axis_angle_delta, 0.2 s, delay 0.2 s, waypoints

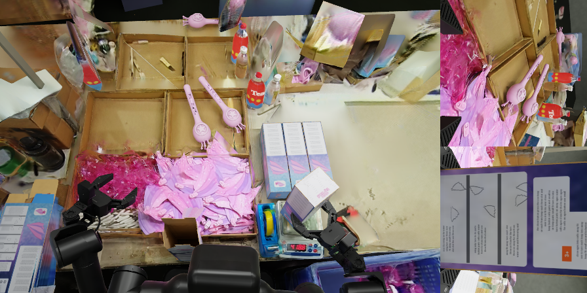R 339 -274 212, 77 62 -12, 63 -77 2, 98. L 400 364 186, 76 -41 -51, -45 -89 5, 108. Camera 35 4 1282, 43 2 -90, 5 -100 1

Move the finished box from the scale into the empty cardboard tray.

right position: 5.1 7.4 3.0; rotation: -0.07 -0.93 0.36 1.2; gripper: 8.2
left position: 2.6 -8.0 6.1; rotation: -0.26 -0.71 -0.66 6.5
